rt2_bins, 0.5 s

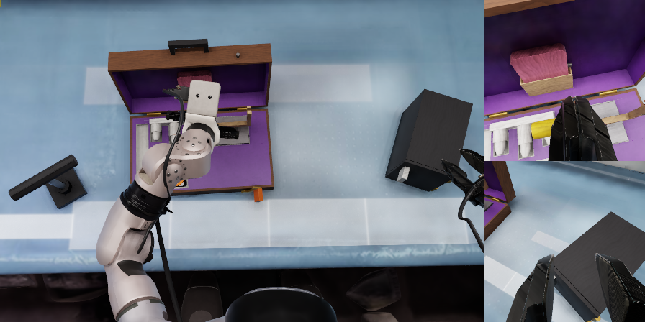R 300 -317 216, 78 42 -47, 47 -88 -1, 32. L 422 92 147, 74 -8 -66, -11 -99 0, 0. Camera 98 33 940, 27 0 -96, 0 -100 0

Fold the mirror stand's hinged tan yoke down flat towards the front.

0 128 128 128 128 128 128 155 132 129 125 126 130 126 255
